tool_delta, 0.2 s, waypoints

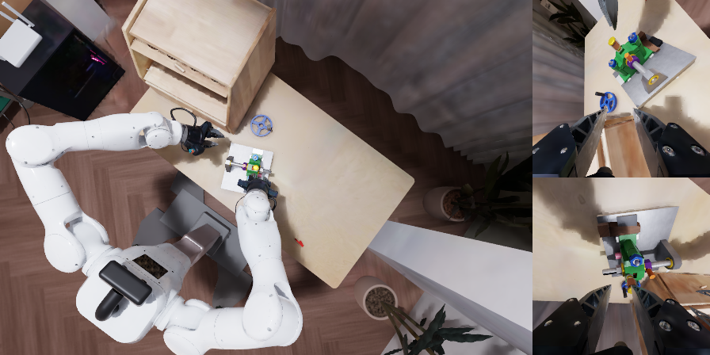R -28 1105 61, 7 88 48, -94 -10 32, 31. L -191 1109 201, 66 75 0, -63 56 -55, 39. Camera 1280, 0 100 5, 100 0 0

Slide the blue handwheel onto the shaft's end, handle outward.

R513449484491501534499 L523477521509491469501
